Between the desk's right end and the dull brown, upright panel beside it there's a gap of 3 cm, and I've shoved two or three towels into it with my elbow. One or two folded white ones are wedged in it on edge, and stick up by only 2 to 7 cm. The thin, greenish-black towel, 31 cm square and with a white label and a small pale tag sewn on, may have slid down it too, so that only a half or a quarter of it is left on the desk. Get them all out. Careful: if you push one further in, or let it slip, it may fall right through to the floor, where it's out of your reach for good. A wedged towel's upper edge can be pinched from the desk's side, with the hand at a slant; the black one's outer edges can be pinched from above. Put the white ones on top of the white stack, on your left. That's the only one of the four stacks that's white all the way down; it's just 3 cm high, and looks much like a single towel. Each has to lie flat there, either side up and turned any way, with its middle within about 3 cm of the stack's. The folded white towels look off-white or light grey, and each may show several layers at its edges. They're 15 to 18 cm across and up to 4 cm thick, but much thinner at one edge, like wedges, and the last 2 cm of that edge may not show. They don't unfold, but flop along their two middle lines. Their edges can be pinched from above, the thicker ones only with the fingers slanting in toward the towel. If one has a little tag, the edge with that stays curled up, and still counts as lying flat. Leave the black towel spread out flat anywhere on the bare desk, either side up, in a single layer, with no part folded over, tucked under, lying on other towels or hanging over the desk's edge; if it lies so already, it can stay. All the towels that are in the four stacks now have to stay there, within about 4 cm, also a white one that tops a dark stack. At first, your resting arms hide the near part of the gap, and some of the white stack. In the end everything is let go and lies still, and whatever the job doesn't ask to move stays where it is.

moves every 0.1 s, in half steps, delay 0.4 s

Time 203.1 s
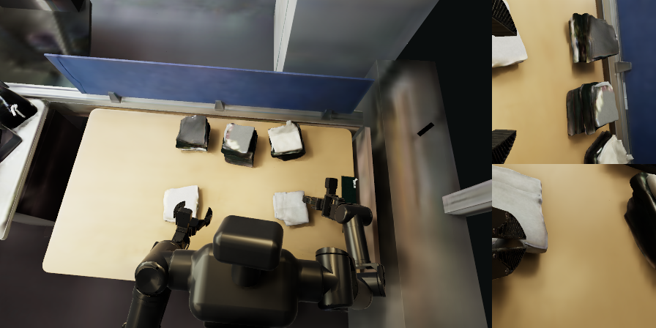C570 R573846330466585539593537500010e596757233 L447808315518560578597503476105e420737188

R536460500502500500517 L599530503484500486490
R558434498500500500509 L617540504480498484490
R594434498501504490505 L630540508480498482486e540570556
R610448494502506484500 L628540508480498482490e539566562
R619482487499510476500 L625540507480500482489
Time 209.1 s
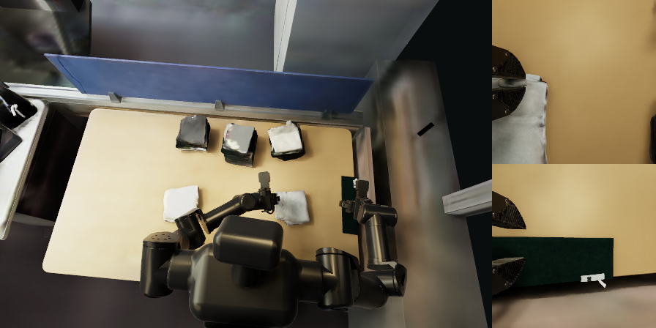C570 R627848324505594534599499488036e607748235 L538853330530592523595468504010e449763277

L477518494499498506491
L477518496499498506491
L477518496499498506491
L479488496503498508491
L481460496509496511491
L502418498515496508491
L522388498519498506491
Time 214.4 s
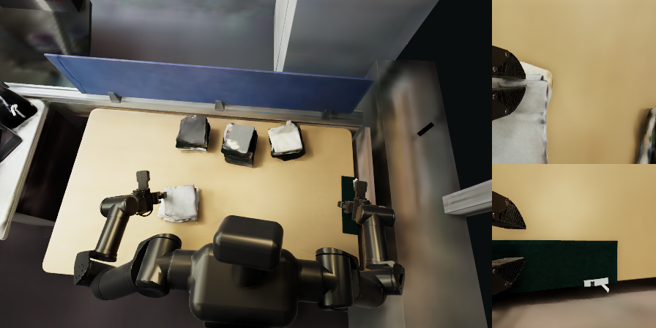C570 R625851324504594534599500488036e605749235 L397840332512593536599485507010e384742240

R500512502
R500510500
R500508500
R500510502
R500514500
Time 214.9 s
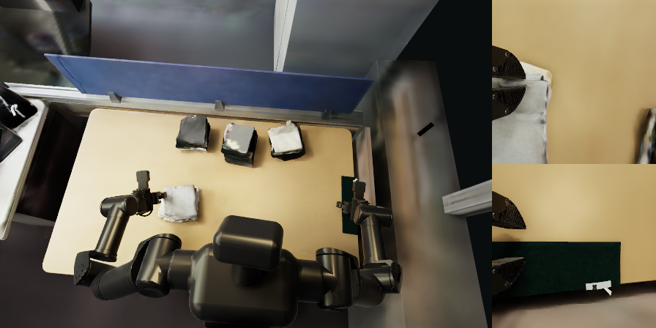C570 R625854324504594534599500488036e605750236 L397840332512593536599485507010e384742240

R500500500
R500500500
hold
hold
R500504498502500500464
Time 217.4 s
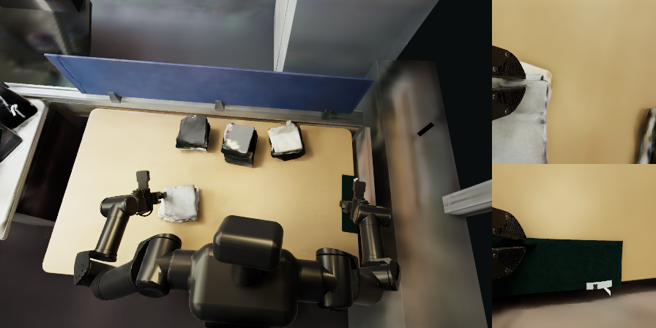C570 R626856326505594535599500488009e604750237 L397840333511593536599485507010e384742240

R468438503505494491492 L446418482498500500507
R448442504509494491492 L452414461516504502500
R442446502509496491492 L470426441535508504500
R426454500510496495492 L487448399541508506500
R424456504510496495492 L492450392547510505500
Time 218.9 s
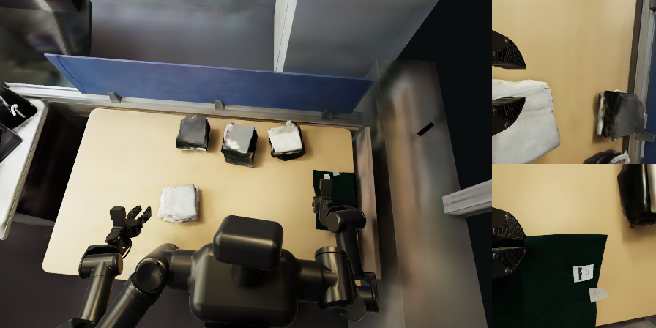C570 R584831326511589545599490494009e588759223 L386813310514569571599490491035e393722196

R417552495497498506492e477510512
R417556493495496509492e482508516
R427552494493498507492
R431546497494500505492
R446534500496500502492
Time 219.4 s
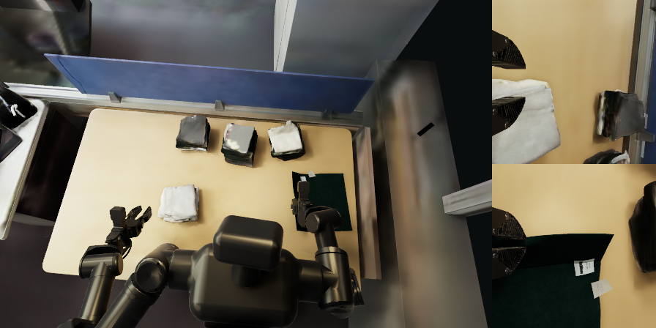C570 R561841325505590543600495498009e578764225 L386813310514569571599489491035e393722196

R460526498496500502492
R482512502e505500513
R496502502e513498509
R506500501
hold
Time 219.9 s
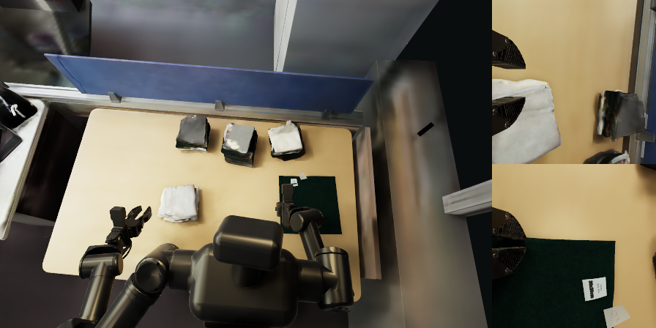C570 R544853324501592539600500499009e571767229 L386813310514569571599489491035e393722196

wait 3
R502500500500500500514
R502502500500500500506
R500494500500500500523
R498486498500500500519
R495452487500500500520e515496490
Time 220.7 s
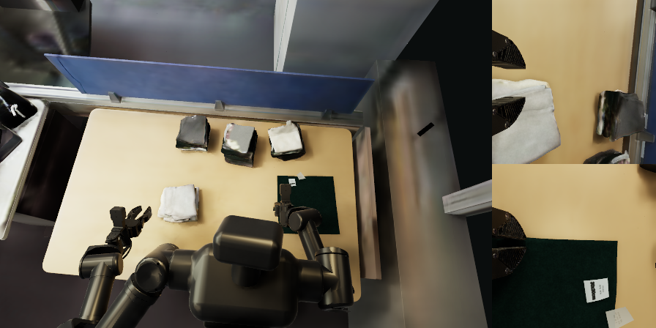C570 R542853324500592539600500499009e572767230 L386813310514569571599489491035e393722196

R491424477500500500512e514494480
R494406462508500499510
R492402447514500500506
R492408424530502501515
R493410418544504499513
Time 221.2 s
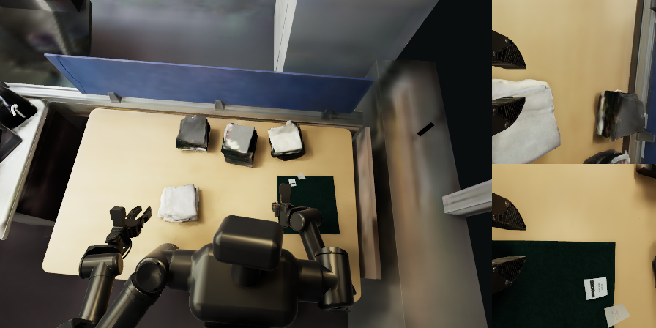C570 R542847322501592538600500498035e574765227 L386813310514569571599489491035e393722196

R482434411534500500514
R478454424522498502509
R488480459510500501505
R490500479
hold
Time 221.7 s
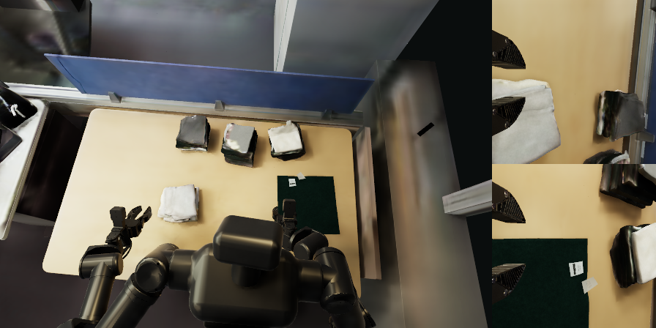C570 R542823310504579561600499495053e581755204 L386814310514569571599489491035e393722196

hold
hold
hold
hold
hold
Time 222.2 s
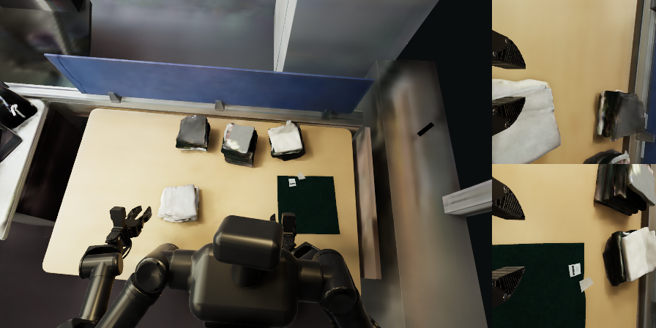C570 R540818303503574567600500495059e585747194 L386814310514569571599489491035e393722196

hold
hold
hold
hold
hold
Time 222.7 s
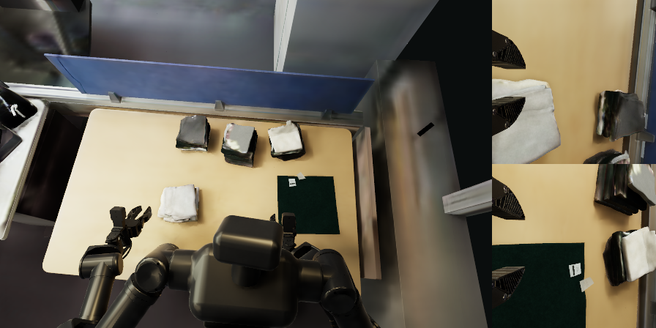C570 R540818302503574567600500495059e585747194 L386814310514569571599489491035e393722196

hold
hold
hold
hold
hold
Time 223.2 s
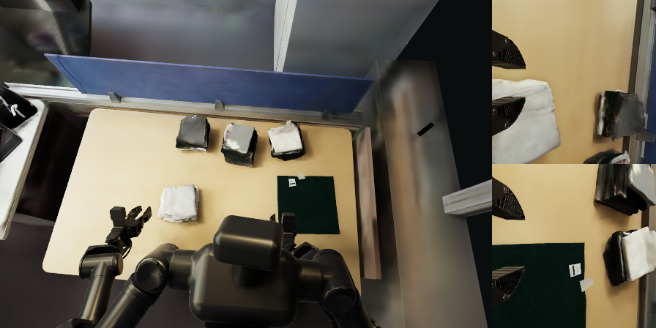C570 R540818302503574567600500495059e585747194 L386814310514569571599489491035e393722196

done
